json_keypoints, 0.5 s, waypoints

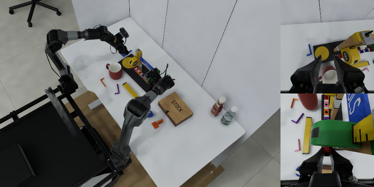R 378 -86 102, 4 53 -85, 99 7 9, 17. L 366 182 176, 52 -14 -84, -15 -99 8, 37. Camera -151 -672 1291, 31 42 -85, 81 -59 0
{"right": {"points": [373.1, -149.2, 204.0, 359.9, -87.3, 100.4, 396.8, -84.8, 103.8]}, "left": {"points": [303.4, 199.4, 277.1, 361.9, 154.0, 178.4, 370.2, 210.3, 174.0]}}

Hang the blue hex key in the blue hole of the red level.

{"right": {"points": [372.2, -162.0, 205.4, 353.0, -100.7, 101.2, 401.7, -97.2, 105.8]}, "left": {"points": [350.1, 231.0, 236.2, 400.1, 198.8, 129.0, 401.4, 248.5, 126.2]}}
